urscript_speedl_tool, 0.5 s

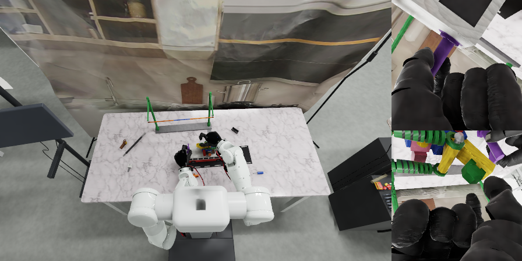R 6 1163 632, -83 55 -8, 7 -5 -100, 23, tips 3 -146 197, -6 -164 187, -12 -132 120, 20 -127 119, 24 -145 107. L -72 1257 630, 61 18 77, -78 -1 62, 12, tips -6 148 204, -3 161 189, -15 134 118, 3 130 110, 11 131 104. Camera 1382, -2 85 52, 100 2 0

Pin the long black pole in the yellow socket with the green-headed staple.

speedl(in_tool([0.022, 0.000, 0.016, 0.00, -0.01, 0.01]), a=5) # right
rq_move(193) # right
set_thumb([0.000, 0.000, 0.000]) # right
set_index([0.000, 0.000, 0.000]) # right
set_middle([0.000, 0.000, 0.000]) # right
set_ring([0.000, 0.000, 0.000]) # right
set_little([0.000, 0.000, 0.000]) # right
speedl(in_tool([0.000, 0.000, 0.000, 0.00, 0.00, 0.00]), a=5) # left
rq_move(255) # left
set_thumb([0.000, 0.000, 0.000]) # left
set_index([0.000, 0.000, 0.000]) # left
set_middle([0.000, 0.000, 0.000]) # left
set_ring([0.000, 0.000, 0.000]) # left
set_little([0.000, 0.000, 0.000]) # left
